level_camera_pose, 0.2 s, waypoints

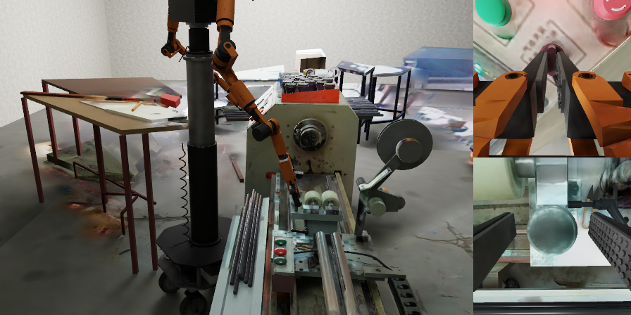R 242 732 1504, 33 94 -4, -11 0 -99, 65. L 91 652 2624, 70 71 -6, -59 53 -61, 8. Base. Camera 988, 0 34 94, 100 0 0
R560683626533594496489500401065 L523663906570571494441553439008 B500500500

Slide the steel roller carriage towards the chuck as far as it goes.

R560683626532595496488500401047 L523663906570571494431566472000
